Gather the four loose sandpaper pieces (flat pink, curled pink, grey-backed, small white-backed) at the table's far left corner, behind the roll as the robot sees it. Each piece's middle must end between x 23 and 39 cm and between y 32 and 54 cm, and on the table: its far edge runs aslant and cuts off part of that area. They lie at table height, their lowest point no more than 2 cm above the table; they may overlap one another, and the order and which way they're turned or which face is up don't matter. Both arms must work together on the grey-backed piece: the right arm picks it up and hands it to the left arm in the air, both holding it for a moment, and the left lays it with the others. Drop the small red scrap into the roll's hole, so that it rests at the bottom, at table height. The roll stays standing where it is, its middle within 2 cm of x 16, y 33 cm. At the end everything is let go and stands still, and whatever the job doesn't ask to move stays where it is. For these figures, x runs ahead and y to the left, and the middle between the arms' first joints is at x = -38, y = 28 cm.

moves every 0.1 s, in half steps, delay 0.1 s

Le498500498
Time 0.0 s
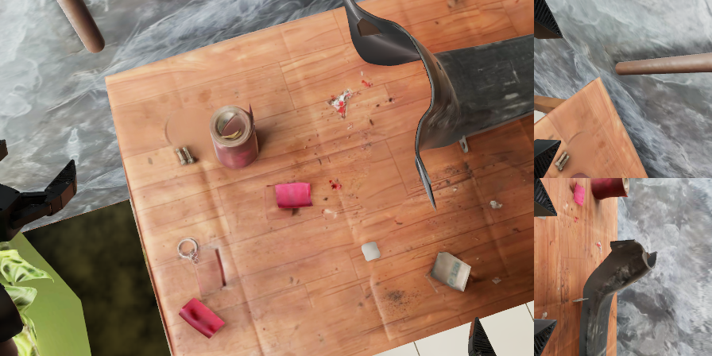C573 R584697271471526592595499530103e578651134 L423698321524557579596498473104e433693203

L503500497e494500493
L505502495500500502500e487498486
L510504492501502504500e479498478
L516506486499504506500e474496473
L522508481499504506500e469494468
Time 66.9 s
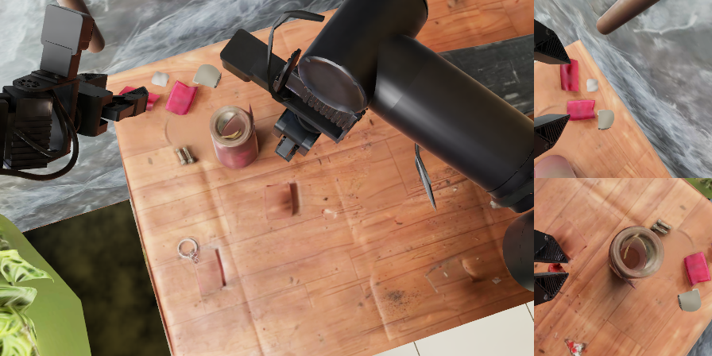C573 R510703324489599509558499582011e571624274 L447698345519580557595500468058e395647243

R481482506503506503500 L464476473e473494469
R484486503501504504500e498476502 L471480480e480496476
R486490501e498468502 L478486484502500500500
R503490512503502497500 L481488486
R499490506 L488492490
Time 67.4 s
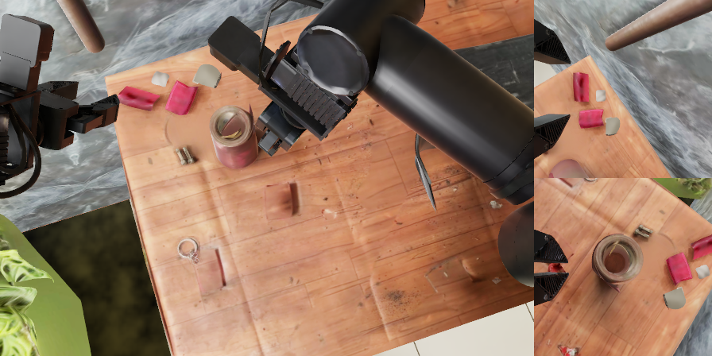C573 R506700325486598510562501579011e568621274 L440693340519579558595500468058e389645237

R497494503 L492494493
R496496499e502472500 L492494493
R496496501e504466499 L491492494
R508494507 L490492492
R503494503 L492492491
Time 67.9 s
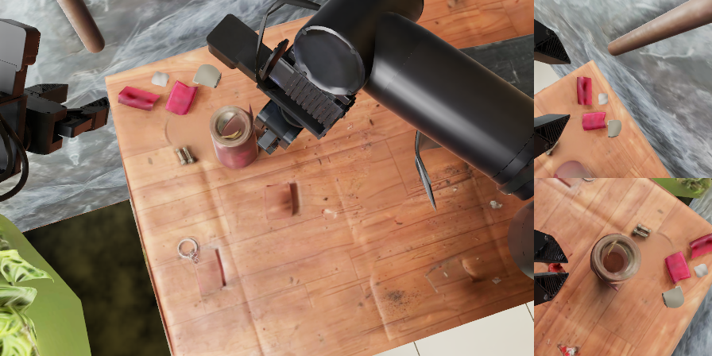C573 R505700325486598510563501578011e568617274 L437691337519579558595500468058e386643234

R500496502 L494494493
R498496502e502478500 L497498497
R498496502e502478500
R505494503
R500496500
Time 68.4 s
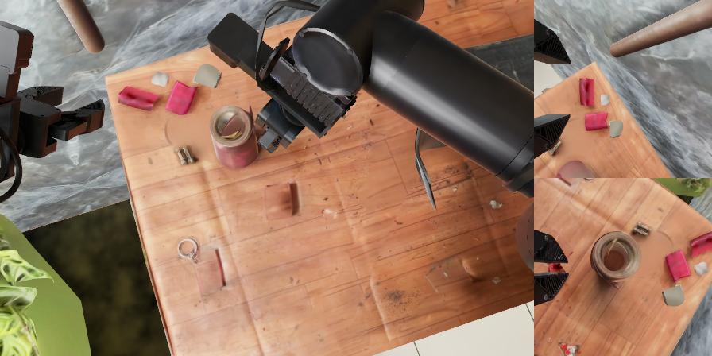C573 R506700325486598510563500578011e568614274 L436690336519579558595500468058e385643233

hold
R498496500
R498496500
R498496500
R498496500
R498496500
R498496500
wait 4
R483500508500502502500
R468502515503502503500
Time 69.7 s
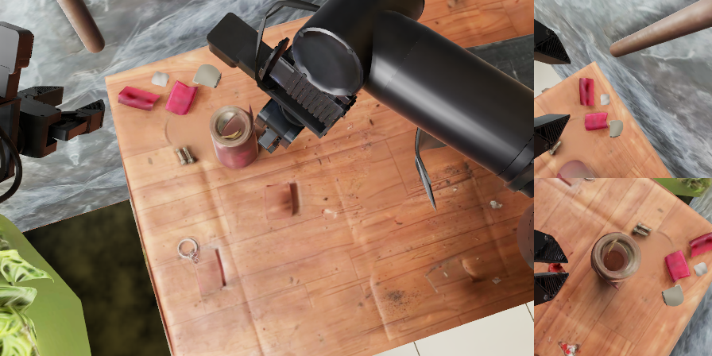C573 R505699326486598511563500578011e567614274 L436690336519579558595500468058e385643233

R451504521503500503500
R451508521503500503500
R455508518
R477508509e475490499
R481510508502500502500e485492499
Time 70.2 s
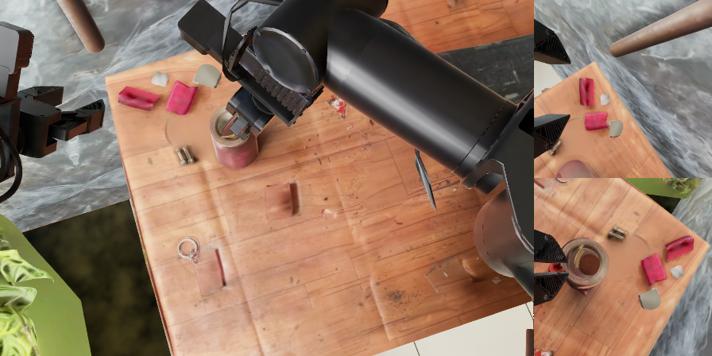C573 R494700330483598513563501578011e558614275 L436690336519579558595500468058e385643233

R487510515504500501500
R484510510
R485510505500500502500
R487512505
R492514502
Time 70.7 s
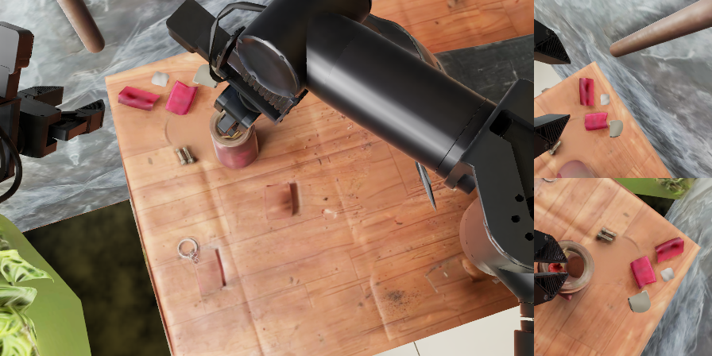C573 R491701333481597515563500578011e555614274 L436690336519579558595500468058e385643233

R494516499
R496518501
R496516501
R498510498500500500524
R500506498500500500524
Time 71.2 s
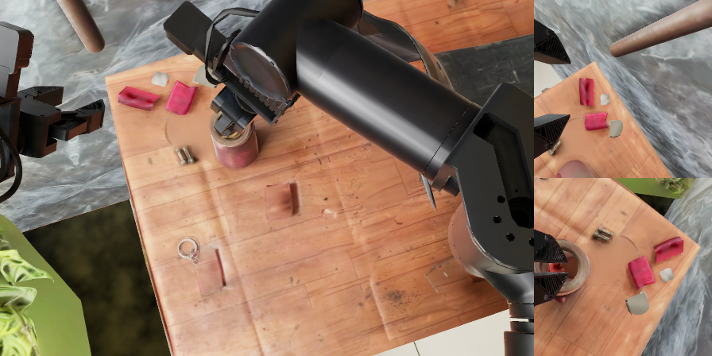C573 R489704334481597515563500578013e553615274 L436690336519579558595500468058e385643233

R499504496500500502519
R500504498500500502507
hold
hold
hold
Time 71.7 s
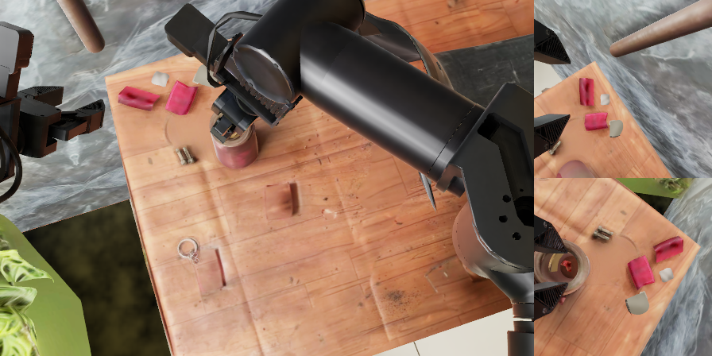C573 R489705334481597516563500578033e554616274 L436690336519579558595500468058e385643233

hold
hold
hold
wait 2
R502480498500500500512
R505458497500500500512
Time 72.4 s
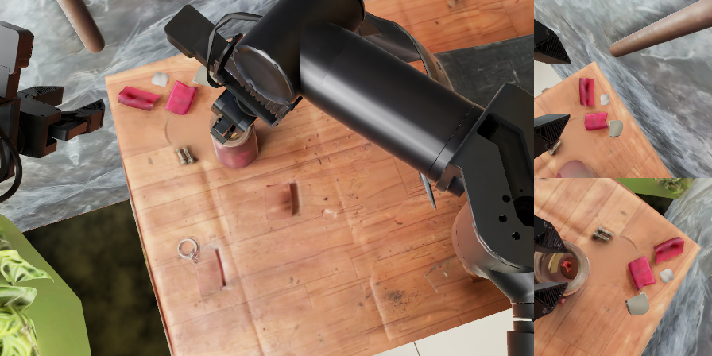C573 R489705333481597515563500578035e555615274 L436690336519579558595500468058e385643233

R525440484500500500529
R546434468500500500523
R557440461502500500533
R557446459502500500523
R534468476500498500515
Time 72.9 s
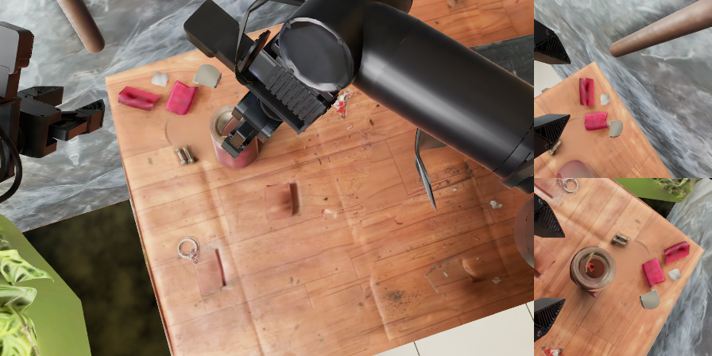C573 R498692325481597515563500577072e567610274 L436690336519579558595500468058e385643233

R512486497500498500506
R498496500
hold
hold
hold
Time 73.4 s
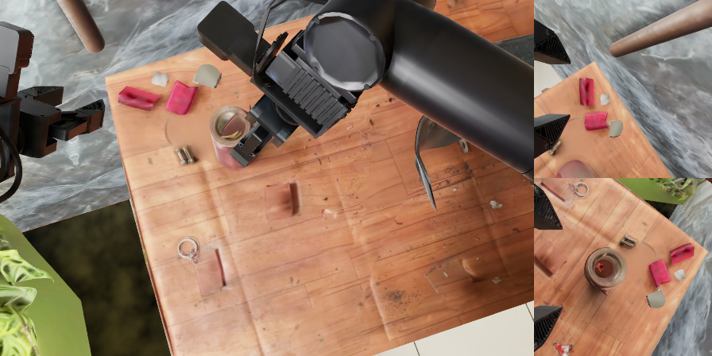C573 R501689324481597514563501578082e572609273 L436690336519579558595500468058e385643233

hold
hold
hold
hold
hold
hold
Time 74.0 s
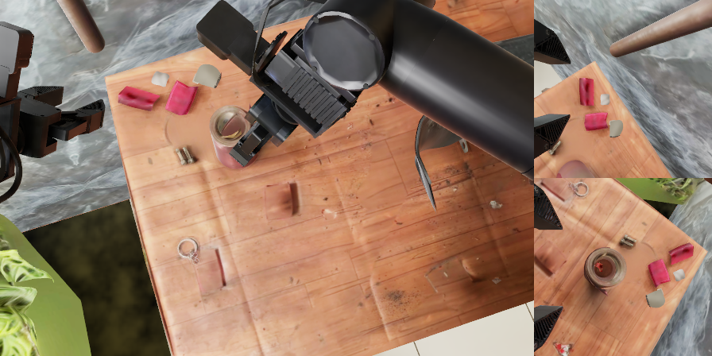C573 R501689324481597515563501578082e571609273 L436690336519579558595500468058e385643233

hold
hold
hold
hold
hold
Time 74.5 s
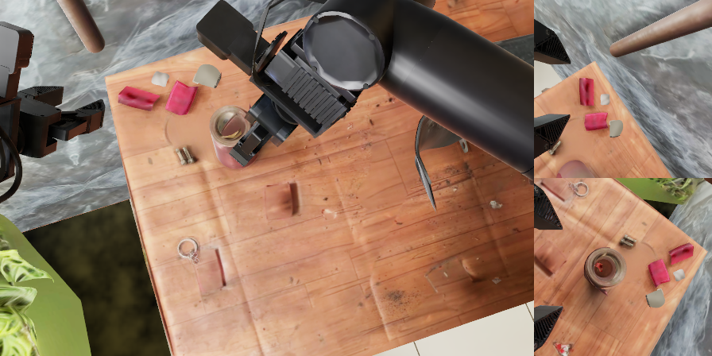C573 R501689324481597515563501578082e571609273 L436690336519579558595500468058e385643233

hold
hold
hold
hold
hold
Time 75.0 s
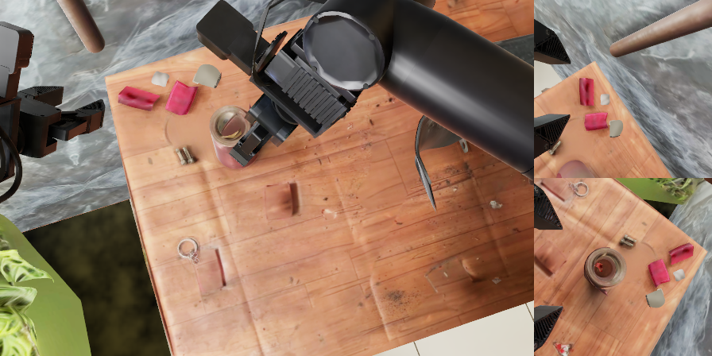C573 R501689324481597515563501578082e571609273 L436690336519579558595500468058e385643233

done
